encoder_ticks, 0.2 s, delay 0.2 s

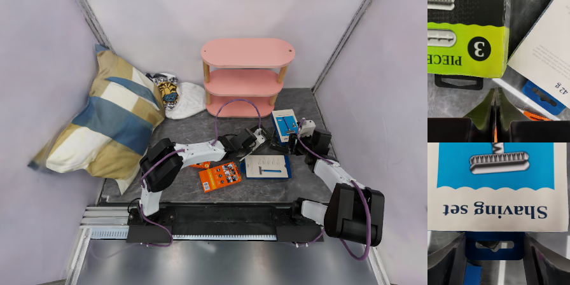R joints -13 70 27 4 -15 -12, 315 -335 79, 79 10 -60, 12 -99 0, 49. L joints -58 115 80 -19 -9 3, 276 -88 62, 43 -42 -80, -81 -56 -15, 0. Camera -113 17 855, 50 3 -87, 1 -100 -3
1905,2844,2358,2089,1873,1912,49,1388,3359,2960,1831,1947,2083,0

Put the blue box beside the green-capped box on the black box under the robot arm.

1901,2844,2355,2088,1866,1910,8,1382,3362,2979,1783,1979,2100,0
